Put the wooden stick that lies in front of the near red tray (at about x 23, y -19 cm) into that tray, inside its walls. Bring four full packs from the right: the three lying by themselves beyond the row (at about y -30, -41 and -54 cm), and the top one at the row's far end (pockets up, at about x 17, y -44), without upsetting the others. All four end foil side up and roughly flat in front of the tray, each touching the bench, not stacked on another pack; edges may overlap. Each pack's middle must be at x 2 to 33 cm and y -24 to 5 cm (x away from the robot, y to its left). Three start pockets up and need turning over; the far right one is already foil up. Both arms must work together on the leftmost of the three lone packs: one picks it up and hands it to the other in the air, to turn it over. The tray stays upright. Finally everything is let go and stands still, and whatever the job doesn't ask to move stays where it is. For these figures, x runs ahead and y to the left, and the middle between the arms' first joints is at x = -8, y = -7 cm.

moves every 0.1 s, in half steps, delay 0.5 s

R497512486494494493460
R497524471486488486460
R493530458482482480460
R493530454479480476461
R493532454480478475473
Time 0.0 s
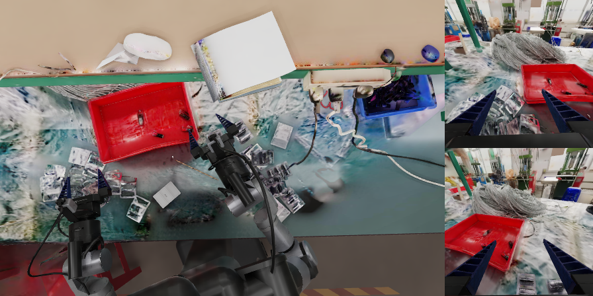C586 R481725289450527582585500552104e553717179 L383727248477527594597498524104e419720121

R491530453482478475489
R492534451479480476500
R492534451479480476500
R493534454479478476500
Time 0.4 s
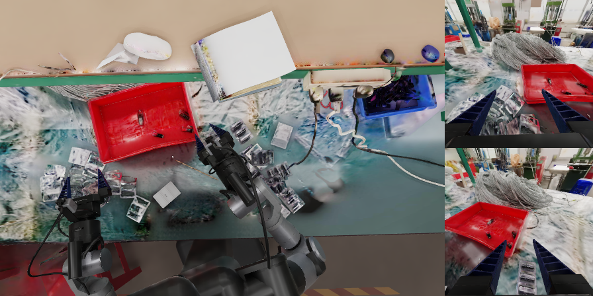C586 R481730284447538575581498558059e558715182 L383727248477527594597498524104e419720121

R493534454479478476500
R497534455480480475500
R494532456481480477500
R495520474488488486500
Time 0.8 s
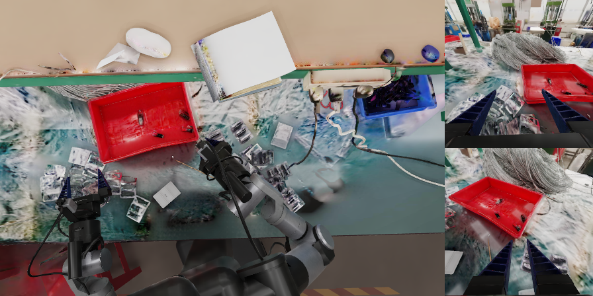C586 R480738273445561557569494572033e563712194 L383727248477527594597498524104e419720121

R498518478490490487500
R500522474488488486500
R498518478490490487500
R501516483492492488500
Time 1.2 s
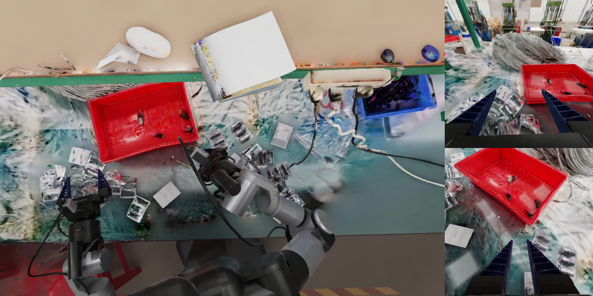C586 R479745264449576541558495581033e563710204 L383727248477527594597498524104e419720121

R499510487494494493500
R498508488495496496500e504486521
R498510488493496495500e505484526
R500510489494494493500
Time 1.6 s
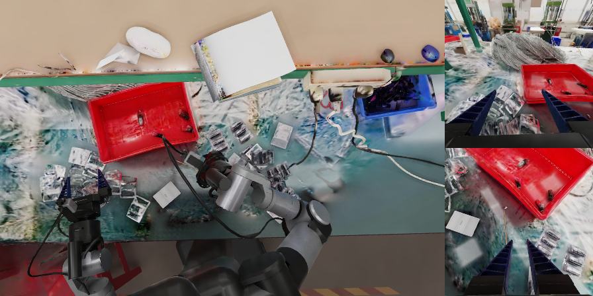C586 R478749258455585528549497587033e560709211 L383727248477527594597498524104e419720121

R501510487494494493500
R501510487494496493500
R500506494
R499502497e504490512
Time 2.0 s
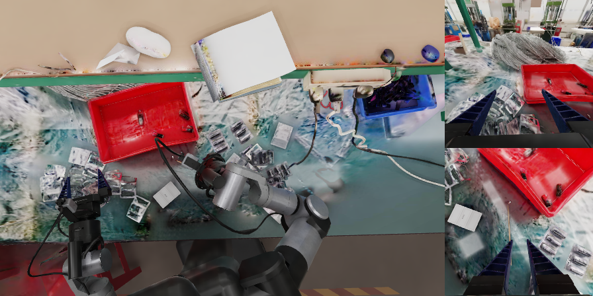C586 R478751255458588523546499589032e559707214 L383727248477527594597498524104e419720121

Re507490509
hold
hold
hold
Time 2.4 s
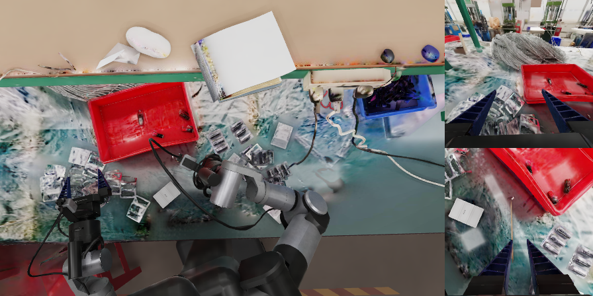C586 R478753253461590518543500590032e558706217 L383727248477527594597498524104e419720121

R478518486
R457532473500498500500
R467552475
R489566491
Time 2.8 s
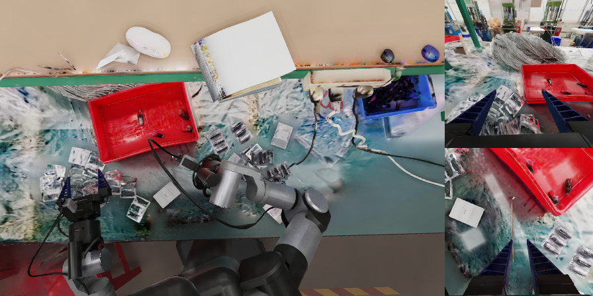C586 R478753253461590518543500590032e558706219 L383727248477527594597498524104e419720121

R502556494
R502536496
R500516500500500500467
R501506498500500500467
R499500497500500500481
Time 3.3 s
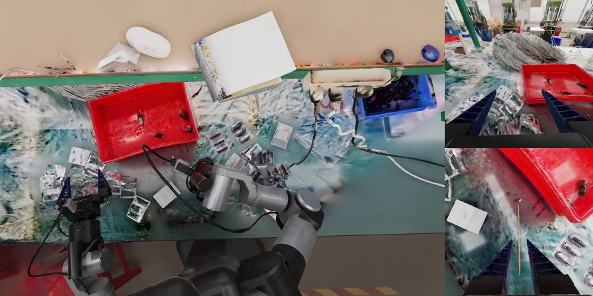C586 R472761250461590518542500591032e555709217 L383727248477527594597498524104e419720121

hold
hold
hold
R497466503
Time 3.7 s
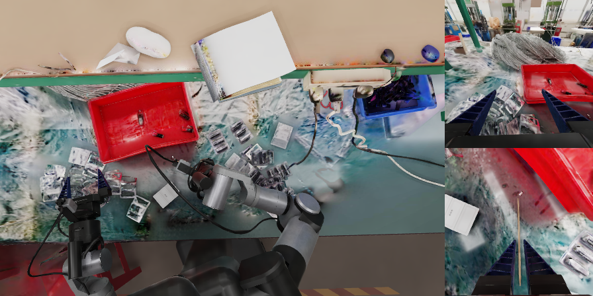C586 R472767250461591518542500591019e555710214 L383727248477527594597498524104e419720121

R495432507
R489418521
R487426525e485470557
R490456520e494476541
R497484512
hold
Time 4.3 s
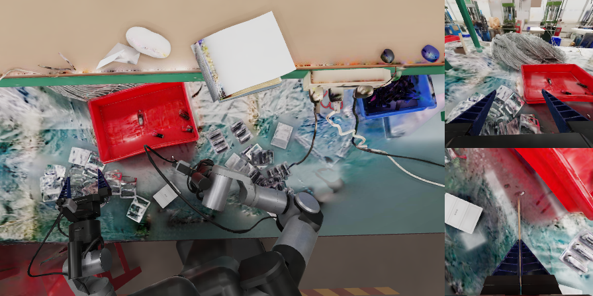C586 R472763249462591517542501591004e554709216 L383727248477527594597498524104e419720121

hold
hold
R494472510
R487444521
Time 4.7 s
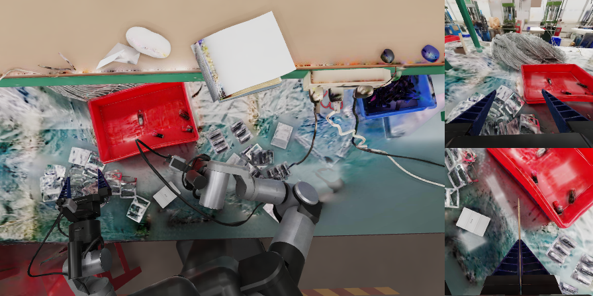C586 R470751252461590518542500591004e552705224 L383727248477527594597498524104e419720121

R468450545504508502496
R460476559502512501496e465464553
R459490557500512500496e470460552
R461496562503512499496
R458500559500512500496
R458500559500512500496
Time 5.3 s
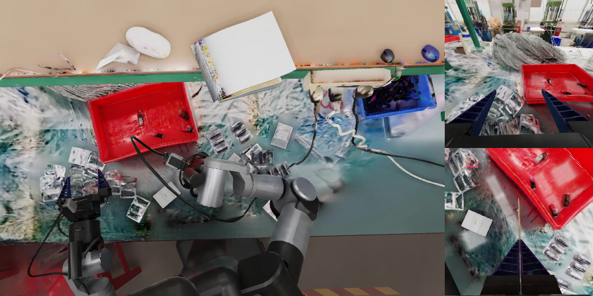C586 R469746254462591517542501591004e550704228 L383727248477527594597498524104e419720121

R458498560500512500496e455474529
R456500560500512500496e454470528
R458500560500512500496
R458500559500512500496
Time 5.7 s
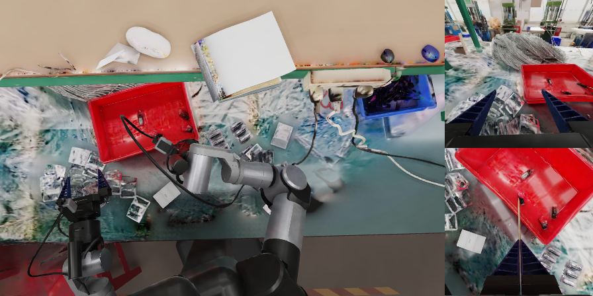C586 R460743267464591522551500586004e541697237 L383727248477527594597498524104e419720121

R460498561500512500496
R458498560500512500496
R461514557500512500496
R463528554500510500496
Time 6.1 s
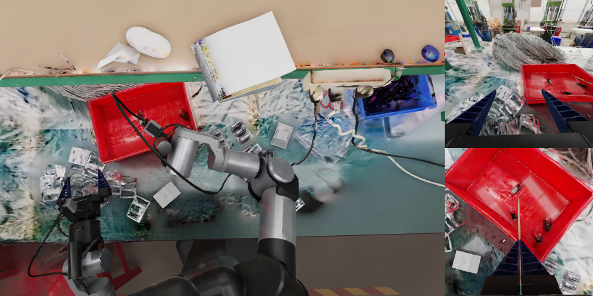C586 R451743279466591524558500581004e530693242 L383727248477527594597498524104e419720121

R470532546500510500496
R481544529500506500496
R493556512
R498556504
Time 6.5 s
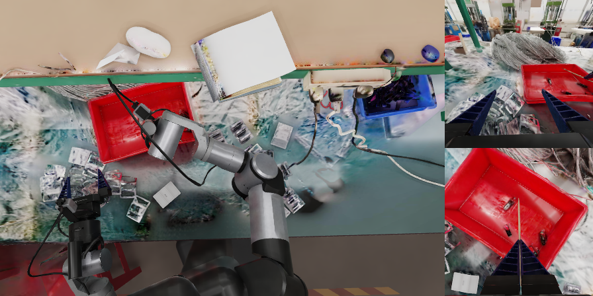C586 R443743291467591527565500576004e519689245 L383727248477527594597498524104e419720121

R498544504
R499528502
R500524500
R497522501
